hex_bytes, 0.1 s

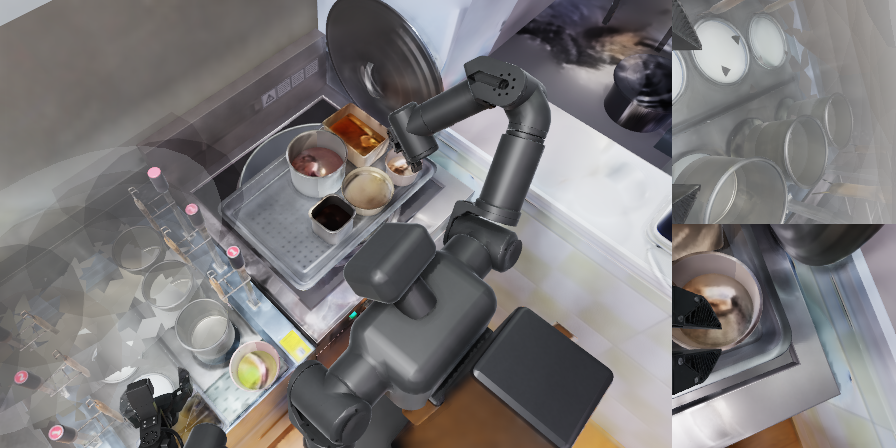R 235 1163 856, 22 95 24, 43 13 -89, 20. L -430 1176 252, -34 57 75, 92 5 38, 108. Camera 1331, 0 87 49, 100 0 0

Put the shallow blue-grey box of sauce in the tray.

81180B7C8800800800D0F800800800800800800000
